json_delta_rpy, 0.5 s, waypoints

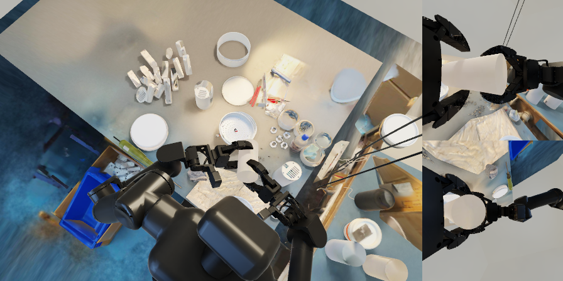R 310 76 226, 19 97 -16, 45 6 89, 79. L 373 91 202, 68 -68 -29, -44 -7 -89, 105. Camera 60 57 1280, 23 18 -96, 60 -80 0

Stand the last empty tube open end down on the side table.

{"right": {"position": {"x": -48.0, "y": -43.4, "z": 25.1}, "rotation": {"roll": 0.5, "pitch": -0.3, "yaw": 0.3}, "grip": 0.58}, "left": {"position": {"x": -28.1, "y": 28.0, "z": 9.5}, "rotation": {"roll": 0.3, "pitch": 0.4, "yaw": -0.1}}}
